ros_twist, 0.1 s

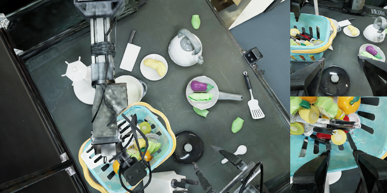R 256 14 139, 13 3 -99, 98 15 13, 39. L 54 175 173, 16 -93 -34, -97 -21 12, 59. Camera 162 39 759, -9 -15 -99, -86 50 0

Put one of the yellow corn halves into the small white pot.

right_twist: {linear: {x: -0.002, y: -0.005, z: -0.027}, angular: {x: -0.03, y: 0.01, z: 0.00}}
right_gripper: {position: 0.040}
left_twist: {linear: {x: 0.000, y: 0.000, z: 0.000}, angular: {x: 0.00, y: 0.00, z: 0.00}}
left_gripper: {position: 0.059}
